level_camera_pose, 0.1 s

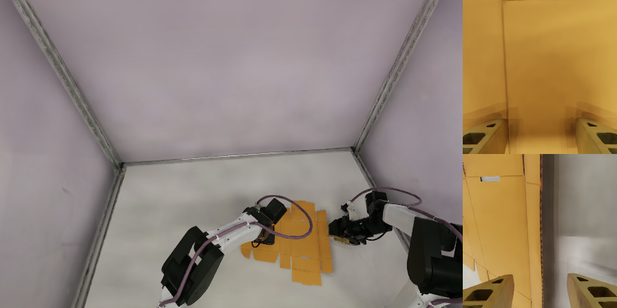R 340 845 371, -58 80 13, 80 59 -12, 37. L 78 869 386, 5 95 30, 99 -1 -16, 45. Camera 884, -2 73 68, 100 3 0
R585711343442580513580559488037 L519717347505595530599499484045

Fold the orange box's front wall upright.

R583713339433573509572568488036 L519720346505596529599500484044
